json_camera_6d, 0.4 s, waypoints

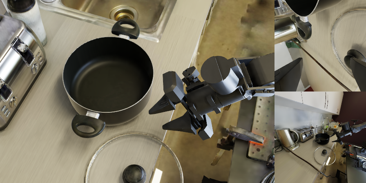R 53 63 745, -83 39 39, 55 62 56, 57. Camera 830, 0 -51 -86
{"arm": {"position": [0.053, 0.063, 0.745], "rotation": [0.024, -0.683, 0.730, 0.551, 0.619, 0.560], "gripper": 0.057}}

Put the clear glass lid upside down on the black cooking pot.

{"arm": {"position": [0.088, 0.137, 0.782], "rotation": [-0.193, -0.789, 0.584, 0.390, 0.484, 0.783], "gripper": 0.058}}
